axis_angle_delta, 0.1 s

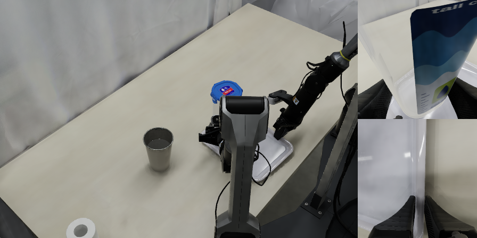R 153 -154 34, 19 29 -94, -7 -95 -31, 12. L 282 -22 78, 65 -65 -38, -71 -71 0, 68. Camera -183 667 964, 48 -50 -72, -73 -69 -1

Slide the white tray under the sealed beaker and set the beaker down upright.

right position: -0.7 -0.3 -0.1; rotation: -0.33 0.38 0.86 2.0; gripper: 0.0
left position: 0.0 0.0 0.0; gripper: 2.7
